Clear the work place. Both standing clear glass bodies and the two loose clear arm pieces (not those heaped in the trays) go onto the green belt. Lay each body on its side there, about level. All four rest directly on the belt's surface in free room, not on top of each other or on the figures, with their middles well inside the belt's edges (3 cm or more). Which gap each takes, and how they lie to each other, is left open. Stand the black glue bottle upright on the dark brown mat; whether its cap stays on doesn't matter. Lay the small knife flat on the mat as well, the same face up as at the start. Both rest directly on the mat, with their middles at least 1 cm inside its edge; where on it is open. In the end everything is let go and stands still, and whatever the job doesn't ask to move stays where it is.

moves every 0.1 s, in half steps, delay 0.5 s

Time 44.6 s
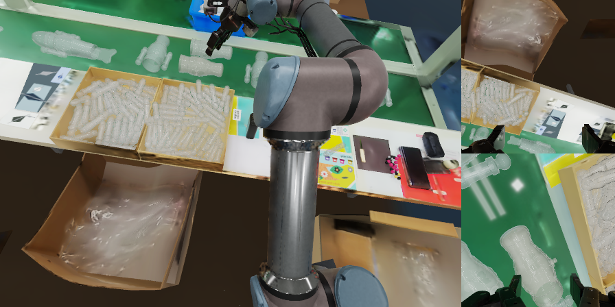C560 R497658445459591495450474417060 L392585306488587547403500475088

R626506318420580439500
R623494317421576436500
R616482321427570435500
R607474333435562436500
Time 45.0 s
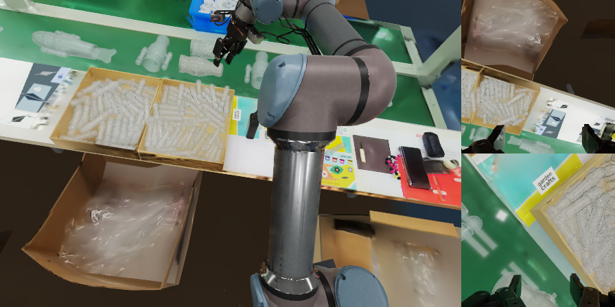C560 R509663431469593479427463443060 L392585306488587547403500475088

R592470353443552442500
R574470379454542450500
R555474410466530464500
R536480441479520475500
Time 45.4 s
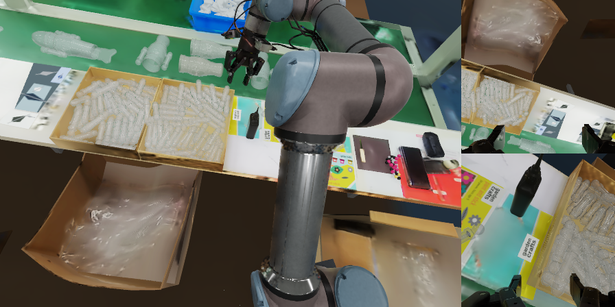C560 R524664410482588456406472483060 L392585306488587547403500475087

R520486466488512486500
R511492483493506492500
R506494490
R504496495
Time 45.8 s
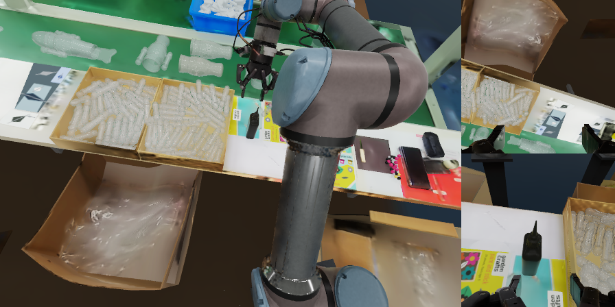C560 R534661393490579440400493507060 L392585306488587547403500475087

R503498496
R502498499
hold
hold
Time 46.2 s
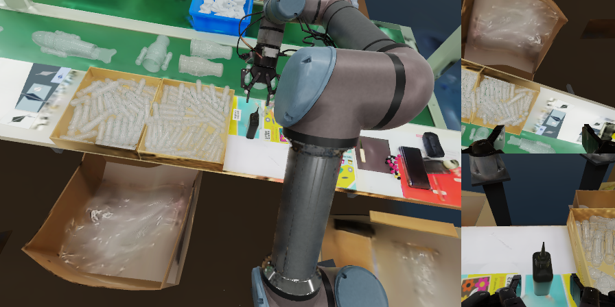C560 R536659389492576436401500512060 L392585306488587547403500475087

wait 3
R498508492501496502500
R496518484501494502500
R495526475501490502500
R495524478500492500500
R495526475500492500500
R494528473500492500500
R495532471500492500500
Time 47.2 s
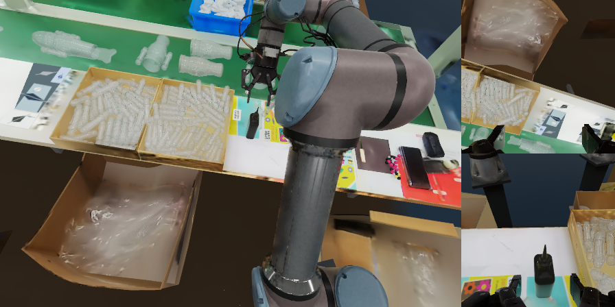C560 R537659388492576436401500512060 L392585306488587547403500475087

R495528475
R495530475
R497530474
R496534472
